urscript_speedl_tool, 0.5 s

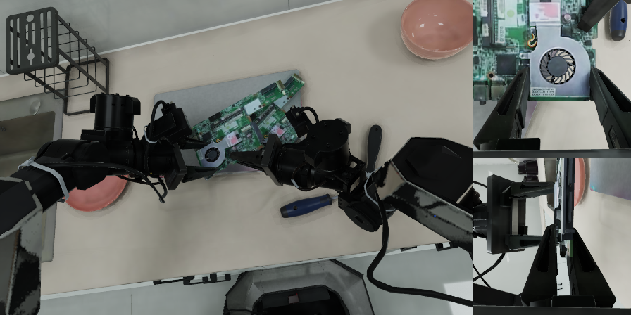R -106 587 211, -95 18 27, 17 98 -6, 5. L -167 585 215, 69 69 20, 39 -13 -91, 50. Camera 720, -17 93 34, 98 18 0

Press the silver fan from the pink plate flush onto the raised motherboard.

speedl(in_tool([0.004, 0.006, 0.001, 0.00, 0.00, 0.00]), a=5) # right
rq_move(255) # right
speedl(in_tool([-0.012, -0.003, 0.013, -0.02, -0.02, -0.02]), a=5) # left
rq_move(232) # left
